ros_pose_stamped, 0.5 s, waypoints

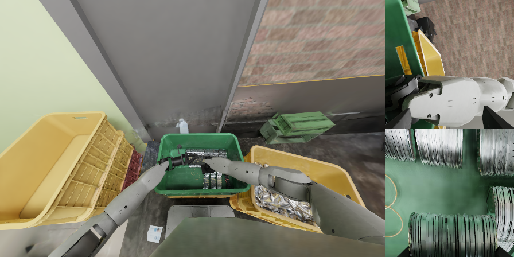R 422 -58 322, -2 1 -100, 11 -99 -1, 49. L 436 43 610, 25 -97 5, -26 -1 97, 60. Base. Camera 160 62 1285, 60 0 -80, 0 -100 0
right_pose: {position: {x: 0.4216, y: -0.0576, z: 0.3224}, orientation: {x: -0.998, y: -0.055, z: 0.008, w: 0.005}}
right_gripper: {position: 0.0495}
left_pose: {position: {x: 0.4361, y: 0.0434, z: 0.6100}, orientation: {x: 0.688, y: -0.002, z: 0.181, w: 0.703}}
left_gripper: {position: 0.0603}
base: {forward: 0.0000, left: 0.0000, turn_left: 0.000}

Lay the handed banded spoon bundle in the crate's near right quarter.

right_pose: {position: {x: 0.4225, y: -0.0570, z: 0.3206}, orientation: {x: -0.998, y: -0.054, z: 0.007, w: 0.004}}
right_gripper: {position: 0.0078}
left_pose: {position: {x: 0.4357, y: 0.0427, z: 0.6096}, orientation: {x: 0.688, y: -0.003, z: 0.181, w: 0.703}}
left_gripper: {position: 0.0599}
